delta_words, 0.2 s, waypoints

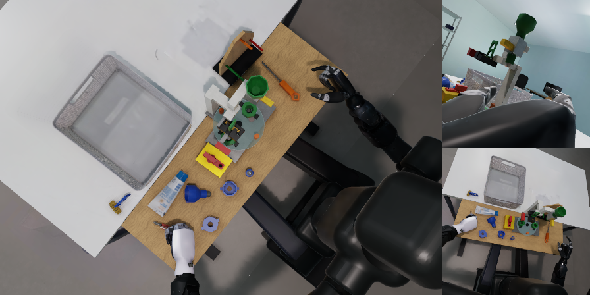R 270 1182 308, -90 -38 -22, -5 -40 91, 61, tips -31 85 163, -35 162 176, -32 94 110, -52 98 108, -68 101 103. L -153 1341 -122, -64 71 28, 39 0 92, 14, tips -6 114 158, -5 155 166, 9 105 109, 27 109 111, 48 115 108. Camera 1351, 0 99 10, 100 0 0

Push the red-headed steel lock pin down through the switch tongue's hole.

R right 0 L left 3 up 22 tipleft 1 close 14
